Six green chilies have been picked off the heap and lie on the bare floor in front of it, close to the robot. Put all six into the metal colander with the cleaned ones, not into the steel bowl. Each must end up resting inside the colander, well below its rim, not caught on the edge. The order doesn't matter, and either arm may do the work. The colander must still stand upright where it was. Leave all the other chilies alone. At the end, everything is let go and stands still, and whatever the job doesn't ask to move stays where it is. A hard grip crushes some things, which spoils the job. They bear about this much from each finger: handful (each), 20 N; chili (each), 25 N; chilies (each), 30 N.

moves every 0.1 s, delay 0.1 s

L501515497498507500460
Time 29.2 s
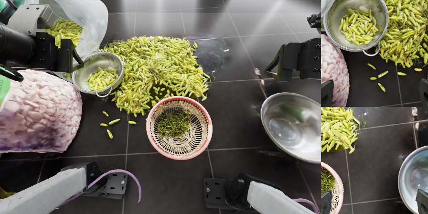C564 R572564305502588547600501494090 L435563315503587548600501493090

L503530495495513501460
L503532495495515500465
L505531496497518501485
L505529498499521501492
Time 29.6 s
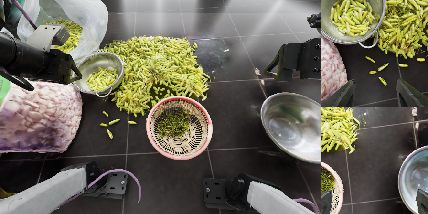C564 R572564305502588547600501494090 L435574312507592539598500483036

L506526499500519501500
L505528498499520501500
L506530499500522501500
L505528499500519501500
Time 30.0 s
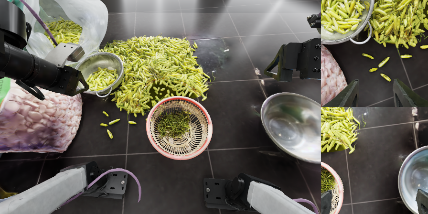C564 R572564305502588547600501494090 L436585310512594532594500465036

L505531498499520501500
L505533499499521502500
L504530499498519501500
L504534498497520502500
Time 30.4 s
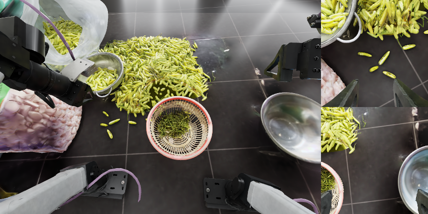C564 R572564305502588547600501494090 L437596307515596524586499449036

L505535499497522502500
L505532498498519502500
L505535498497520503500
L505536498498522504500
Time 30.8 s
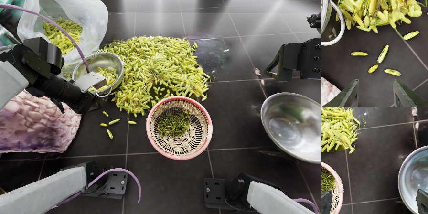C564 R572564305502588547600501494090 L438607306516597517576498436036

L504532498498519504500
L504535497498520504500
L503533498499520505500
L503534498498519504500
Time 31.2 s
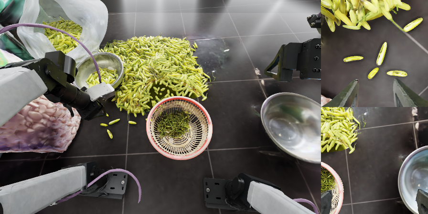C564 R572564305502588547600501494090 L439618304515598510563498423036

L502523499499514503500
L501518501500512502500
L502516500501511502500
L504519497499511501500
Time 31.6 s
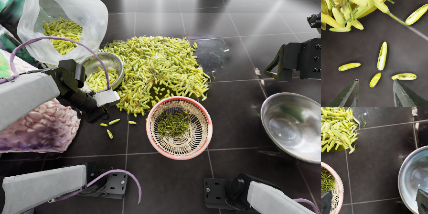C564 R572564305502588547600501494090 L439625304513599508554500416036

L504518496498510501500
L503515497499509500500
L503512498499508500500
L503512497499507500500
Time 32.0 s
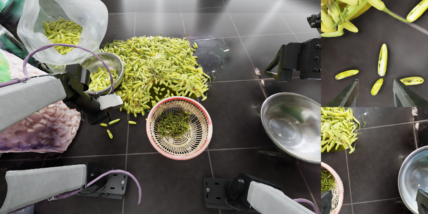C564 R572564305502588547600501494090 L440629304512599507547500412036

L503512496498507500500
L504512495498507500500
L503509495498505500500
L503506495498504499500
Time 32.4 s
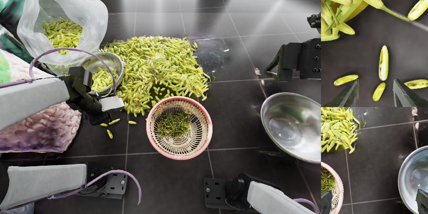C564 R572564305502588547600501494090 L440632304512599506543500410036

L503504495498503499500
L503504495498502499500
L503504494497502499500
L503504494497502499500
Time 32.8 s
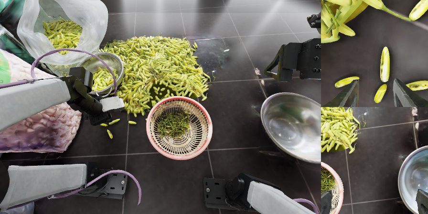C564 R572564305502588547600501494090 L440632304511599507543501409036

L503503494497502499500
L502501496
L502500497
L502500497
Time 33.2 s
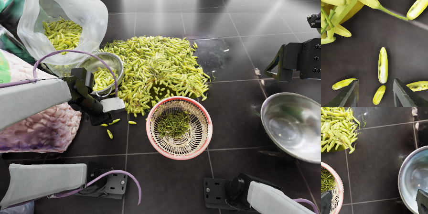C564 R572564305502588547600501494090 L440633304512599505541500409036

L502500497
L501500498
hold
hold
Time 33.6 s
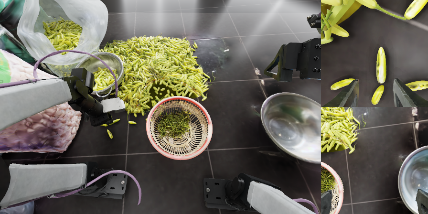C564 R572564305502588547600501494090 L440633303512599504541499409036

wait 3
L502505499
L504509498
L505512498
L504512500
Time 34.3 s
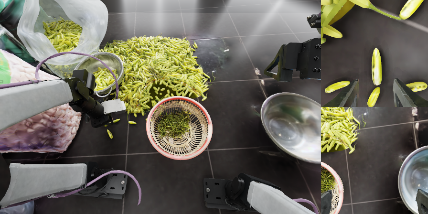C564 R572564305502588547600501494090 L442635301513599502540497408036

L502507504503499500500
L501506506503498500500
L501507507503498500500
L502509506503498500500
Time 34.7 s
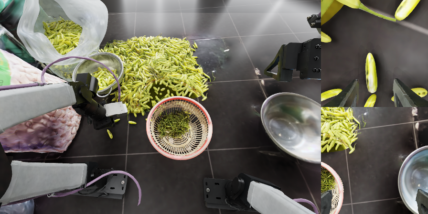C564 R572564305502588547600501494090 L442637301513599502539497408036

L502510505502498500500
L501507505502498500500
L500503506503498501500
L500501506503498501500
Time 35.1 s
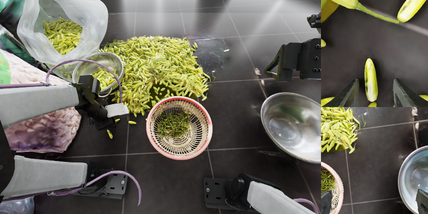C564 R572564305502588547600501494090 L443640301513599502539497408036

L500500505502498501500
L500500505502497501500
L499500505502497501500
L499500504
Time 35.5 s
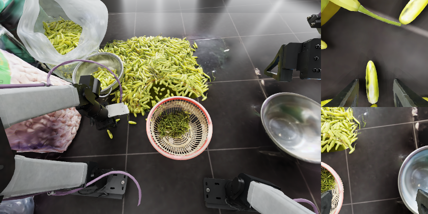C564 R572564305502588547600501494090 L443640302513599503540498408036

L499500502
hold
hold
hold
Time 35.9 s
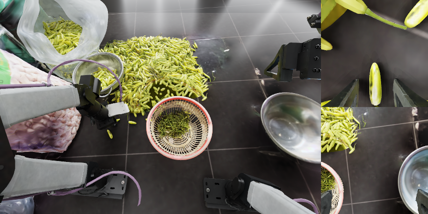C564 R572564305502588547600501494090 L443640302513599504541499409036

hold
hold
hold
hold
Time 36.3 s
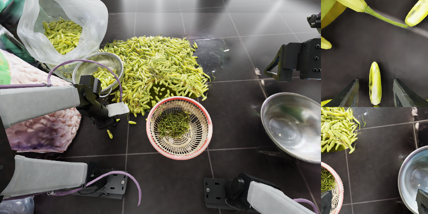C564 R572564305502588547600501494090 L443640302512599504541499409036

L500499501500501500473
L500499501500501500473
L500499501500501499486
hold
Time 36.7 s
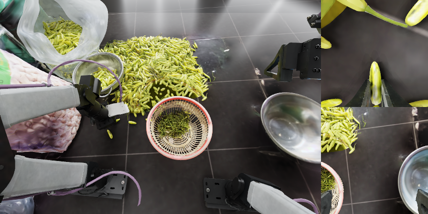C564 R572564305502588547600501494090 L443640302512599504541499409011

hold
hold
L499491501
L497483502
L492464507
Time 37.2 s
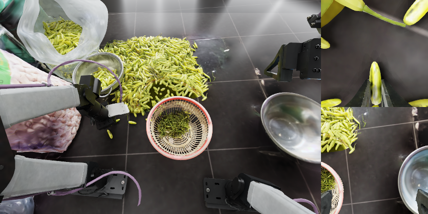C564 R572564305502588547600501494090 L443639302512599503540498408011

L487447511
L489458507
L495477498
L501496487495500499500
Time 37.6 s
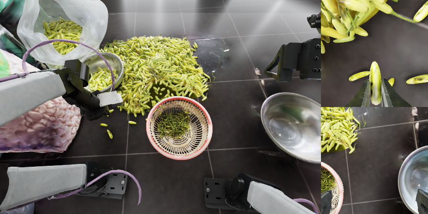C564 R572564305502588547600501494090 L439626307511599509540504409011

L501501488495500499500
L500501493
L500501495
L500501497
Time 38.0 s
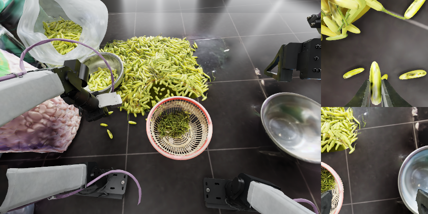C564 R572564305502588547600501494090 L439626305512599505540500408011

L500501498
hold
hold
L493480507
L486460515
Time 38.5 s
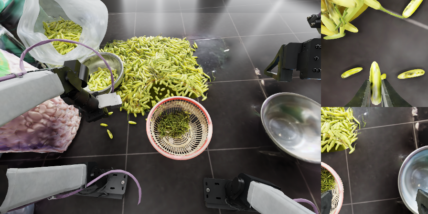C564 R572564305502588547600501494090 L439626304512599503540498408011

L479445530
L477442538
L481461534497501499500
L484477529494501498500
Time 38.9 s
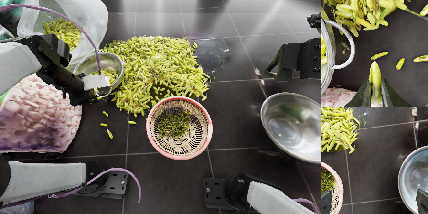C564 R572564305502588547600501494090 L431607318511599510542505409011

L487486527494501498500
L492492518495501499500
L492497523497500499500
L492503529
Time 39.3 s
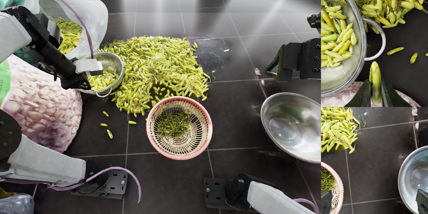C564 R572564305502588547600501494090 L427603325512599506542501409011

L488506541
L491507532
L494512529499499500500
L495517529
